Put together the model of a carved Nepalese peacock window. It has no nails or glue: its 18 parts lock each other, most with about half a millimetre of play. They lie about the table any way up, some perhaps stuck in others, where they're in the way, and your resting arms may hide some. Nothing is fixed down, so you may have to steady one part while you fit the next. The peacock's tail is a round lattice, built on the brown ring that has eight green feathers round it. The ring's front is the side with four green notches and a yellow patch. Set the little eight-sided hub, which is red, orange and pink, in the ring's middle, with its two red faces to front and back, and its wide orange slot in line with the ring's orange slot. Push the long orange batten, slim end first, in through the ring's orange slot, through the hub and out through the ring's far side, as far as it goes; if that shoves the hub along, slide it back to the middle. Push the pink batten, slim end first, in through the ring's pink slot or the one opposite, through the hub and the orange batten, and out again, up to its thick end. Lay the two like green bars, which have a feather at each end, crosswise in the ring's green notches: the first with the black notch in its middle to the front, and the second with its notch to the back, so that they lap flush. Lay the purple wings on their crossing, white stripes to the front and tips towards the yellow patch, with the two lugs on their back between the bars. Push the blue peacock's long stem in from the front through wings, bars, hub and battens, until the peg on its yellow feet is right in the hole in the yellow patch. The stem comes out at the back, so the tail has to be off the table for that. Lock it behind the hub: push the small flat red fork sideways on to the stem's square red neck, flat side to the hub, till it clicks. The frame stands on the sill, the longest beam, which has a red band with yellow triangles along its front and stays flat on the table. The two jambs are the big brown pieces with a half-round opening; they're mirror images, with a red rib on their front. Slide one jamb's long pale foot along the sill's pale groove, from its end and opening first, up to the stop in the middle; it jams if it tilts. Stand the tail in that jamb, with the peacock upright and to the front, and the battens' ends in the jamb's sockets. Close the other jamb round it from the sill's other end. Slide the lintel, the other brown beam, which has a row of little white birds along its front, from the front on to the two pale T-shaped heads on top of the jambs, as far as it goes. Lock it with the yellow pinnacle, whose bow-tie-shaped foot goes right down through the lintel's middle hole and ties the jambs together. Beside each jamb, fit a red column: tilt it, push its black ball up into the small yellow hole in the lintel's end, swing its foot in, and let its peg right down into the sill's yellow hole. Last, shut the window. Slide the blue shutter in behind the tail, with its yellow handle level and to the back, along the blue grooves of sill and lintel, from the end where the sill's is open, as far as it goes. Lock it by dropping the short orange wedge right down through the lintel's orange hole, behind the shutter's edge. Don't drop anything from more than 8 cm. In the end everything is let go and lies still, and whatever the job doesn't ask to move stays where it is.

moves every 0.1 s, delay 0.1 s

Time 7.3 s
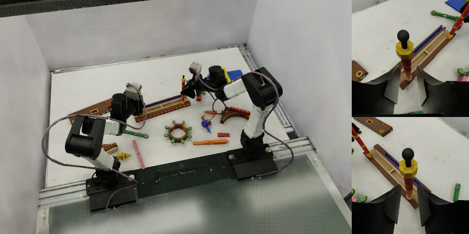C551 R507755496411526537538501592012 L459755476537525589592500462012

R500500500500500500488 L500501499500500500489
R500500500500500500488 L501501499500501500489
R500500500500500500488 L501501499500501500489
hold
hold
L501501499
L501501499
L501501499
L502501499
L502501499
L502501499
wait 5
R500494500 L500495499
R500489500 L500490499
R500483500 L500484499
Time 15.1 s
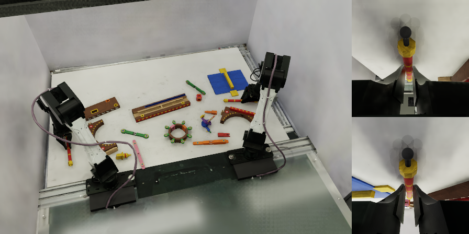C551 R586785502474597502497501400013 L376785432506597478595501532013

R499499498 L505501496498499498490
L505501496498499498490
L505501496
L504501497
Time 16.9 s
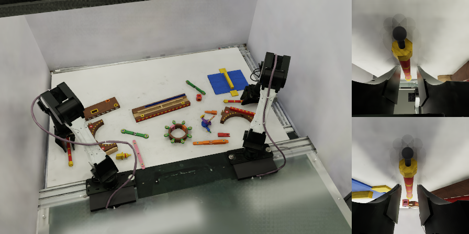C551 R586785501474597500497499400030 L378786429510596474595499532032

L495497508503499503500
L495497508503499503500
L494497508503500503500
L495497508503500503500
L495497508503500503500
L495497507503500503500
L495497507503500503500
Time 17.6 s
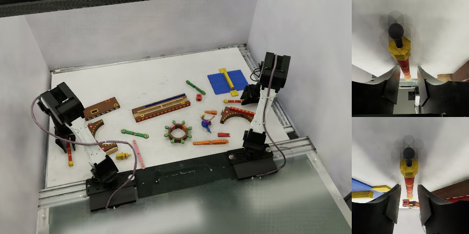C551 R586785501474597501497500400031 L379786429510596474595499532032

L495497507503500503500
L496497506503500502500
L497497504
L498498502
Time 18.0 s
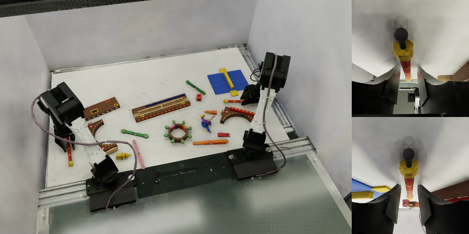C551 R586785501474597501497500400031 L378786430509597475595499532032

L499498501
L500498501
L500498501
L500498499
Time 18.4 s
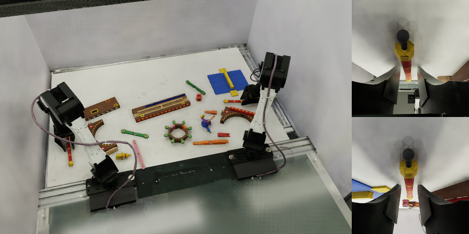C551 R586785501474597501497500400031 L377786431508597477595500532032

L501499498
L501500498
L501500498
L501500498
L501500498
L501500498
R501489500 L500489501
R502478500 L499478503
R506461500502497498518 L503465514504502499500
R509446502505495495518 L508456523508505499500
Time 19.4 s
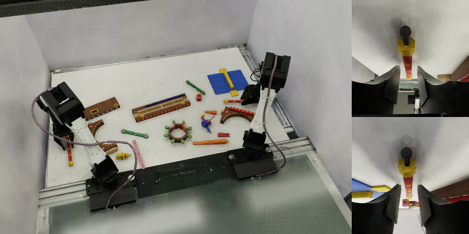C551 R586784500474597500497499400033 L376783432507597478595500532032

R517440506512486487514 L525460539516511497540
R523443504517478478500 L540467553522518494540
R527459502517473472500 L554479563527524491540
R529472503516471469500 L560487567530528489515
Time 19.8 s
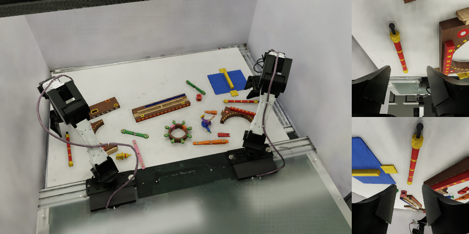C551 R591769501484598511509512401049 L382771444505600494598497522073

R531486507514471467500 L561493566531529488511
R531496511513471465500 L563497563531529488500
R534499515512471462500 L567499560532530487500
R538497521514471458500 L571498560533532487500
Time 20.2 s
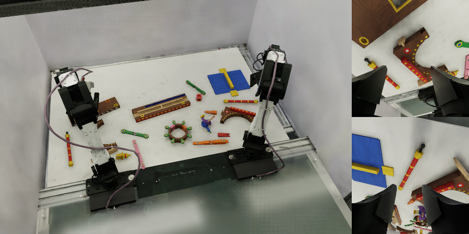C551 R598764500507597522538518409049 L400766462516597518599485492085

R539492524514474458500 L577496557535534486500
R538488525514478459500 L581493556536535486500
R533482524512483466500 L585492548536536485500
R527480523511488471500 L587491544535536484500
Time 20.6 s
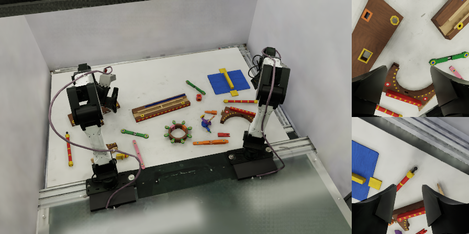C551 R606765502530589535564508423049 L423765475536586536588481457085

R519481520509493480500 L590492536535537484500
R512484517507496486500 L592493531534537483500
R507488514505498491500 L593500523532536484500
R505490512505499493500 L592504519530534484500
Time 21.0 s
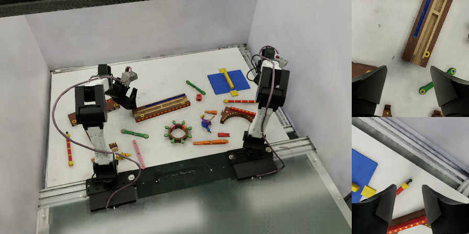C551 R611763504541581542570501429049 L449765483560569540565486426085

R503491511505499495500 L578517517524527487500
R502491511505499495500 L564529517517521489500
R501492509504499496500 L543533515511513493500
R501494506503500497500 L529530514507507495500
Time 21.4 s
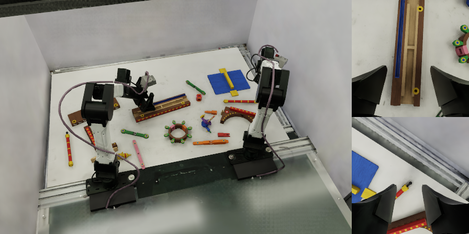C551 R612761506543578544571500430049 L473770487577555533541497409085

R502496503 L517518510506504496500
R501498501 L511511506504503496500
L507509502502502496500
L506510500500502497500
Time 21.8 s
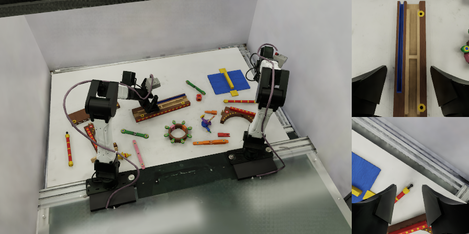C551 R612760507545577546571500430049 L476772490578552534540501408085

L506511498499502497500
L506512497499502497500
L505511496498502497500
L504507497
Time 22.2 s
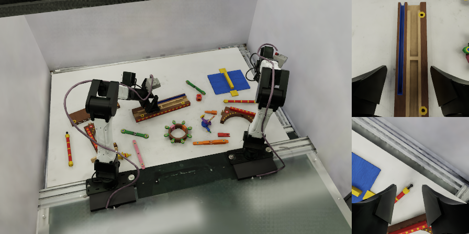C551 R612760507545577546571500430049 L477774490579551534539501408085

L503501499
L502498500
L501498501
hold
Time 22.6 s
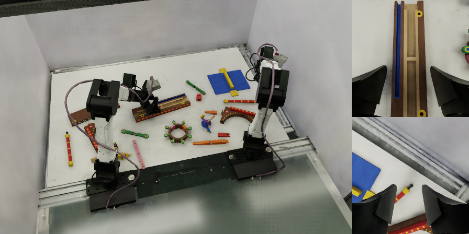C551 R612760507545577546571500430049 L478775490580550533538499407085

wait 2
L503506501
L507511502
L507512502
L507514503
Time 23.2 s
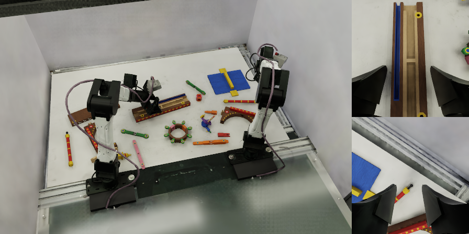C551 R612760507545577546571500430049 L479776490581549532537499407085

L505512505
L504512506
L503512506
L501509506501498502500
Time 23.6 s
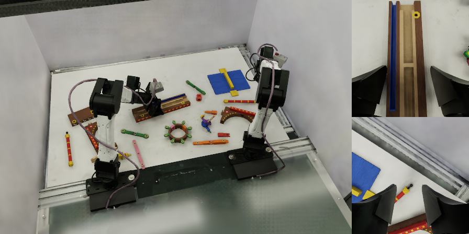C551 R612761507545577545571500430049 L482779490582549531536498407085

L501508506501497502500
L501508506501497502500
L502510507501497503500
L500510506500497503500
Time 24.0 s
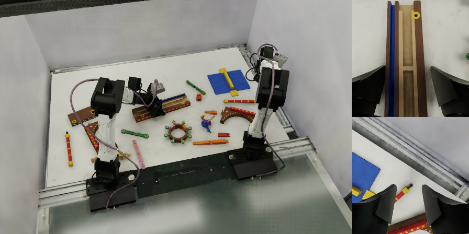C551 R612761507545577545571500430049 L483781490582548531536498407085

L499508505500497503500
L497505505500497502500
L497504505500498502500
L497503505500498502500
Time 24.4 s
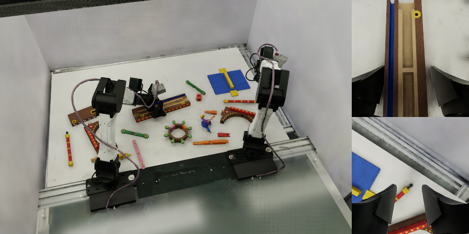C551 R612761507545577545571500430049 L484782490582549531536498407085

L497503505501498502500
L497502505501498502500
L497502505501498502500
L498502504
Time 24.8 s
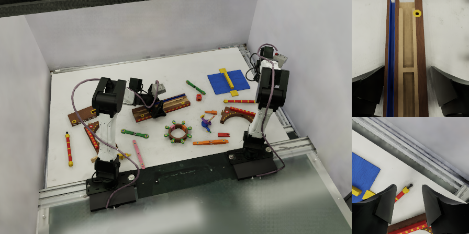C551 R612761507545577545571500430049 L484783491581549531537498407085

L498501503
L499501502
hold
hold
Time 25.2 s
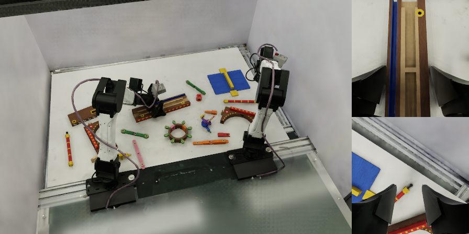C551 R612761507545577545571500430049 L483783492580550533538500407085

hold
L500501500499500500460
L500501500499500500460
L500501499499500500460
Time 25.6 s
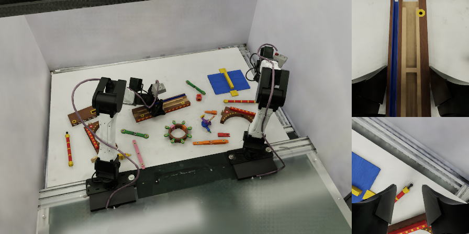C551 R612761507545577545571500430049 L483783492580550533538499408074

L500501499500500501460
L500501499500500501460
L499501499500500501460
hold
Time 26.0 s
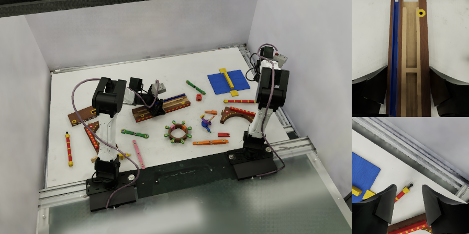C551 R612761507545577545571500430049 L483783492580550533538499408072

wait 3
L500490499
L500480500
L497470517500495500490
L495461535501490500490
L489460560503482499490
L485459583506477498490
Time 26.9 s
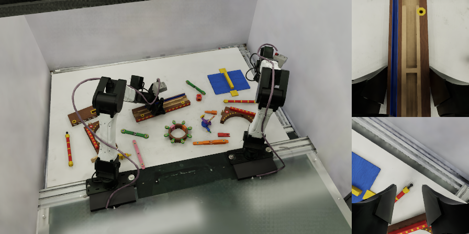C551 R612761507545577545571500430049 L483782493578554531540495409072

L482466591511476497490
L479472590514476497490
L480480567514482497490
L500500500500500500490
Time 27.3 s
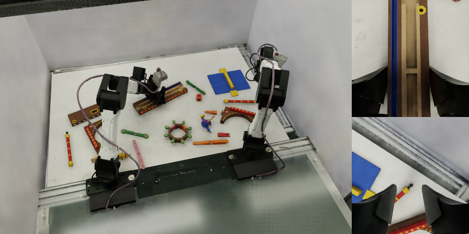C551 R612761507545577545571500430049 L481783509570557542554495416073

L500500500500500500490
L500495494
L498495494
L498495494
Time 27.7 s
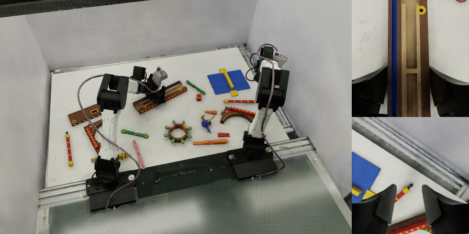C551 R612761507545577545571500430049 L481783511570557543555496417073

L497489495501500499490
L497483496502499498490
L496476497503499498490
L496470498504498497490
L497464499505498496490
L497457500506498495490
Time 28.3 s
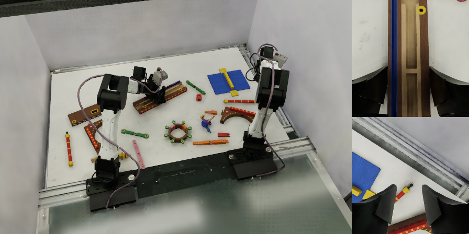C551 R612761507545577545571500430049 L481783510569557544555497417073

L497452500506497494490
L497447502507497493490
L498448503507498493490
L499448505508498493490
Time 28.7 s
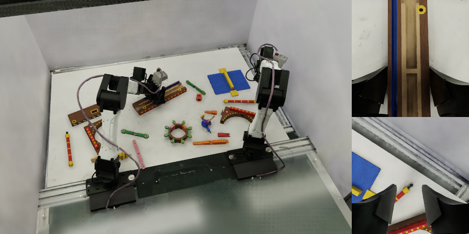C551 R612761507545577545571500430049 L481783509568558544557497418073

L500448506509499493490
L500448506509499493490
L500448506509499493490
L500448506509499493490
L501449507509500493490
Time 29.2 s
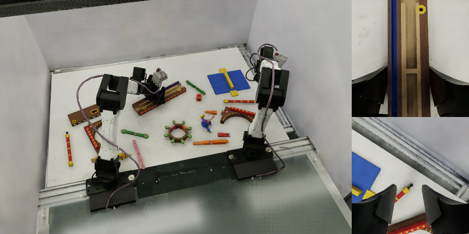C551 R612761507545577545571500430049 L480783508567559545558496418073

L502449510511501493490
L505450514513502494490
L507452517515503494490
L510454518517504495490
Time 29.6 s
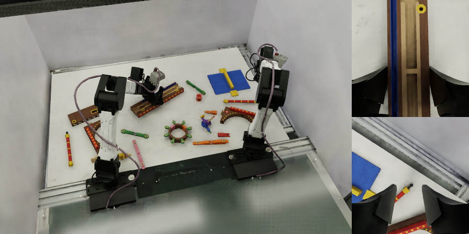C551 R612761507545577545571500430049 L478781506566561544561490422073

L512457519517505495490
L512464518516505495490
L511474516513505496490
L509484514511504497490
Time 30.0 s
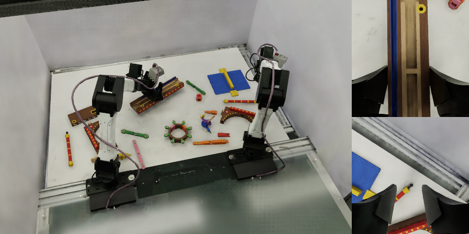C551 R612761507545577545571500430049 L478773507568556547560493420073

L507491512508503499490
L504493511507502500490
L503495510505501500490
L501495509504500500490
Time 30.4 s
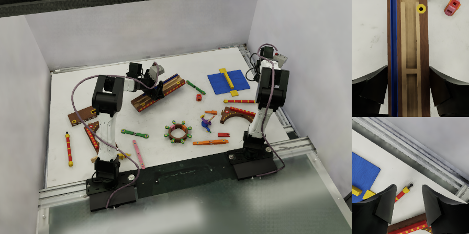C551 R612761507545577545571500430049 L479771508570553547558496419073

L502496509504500500490
L501497508503500500490
L501499507
L500501505
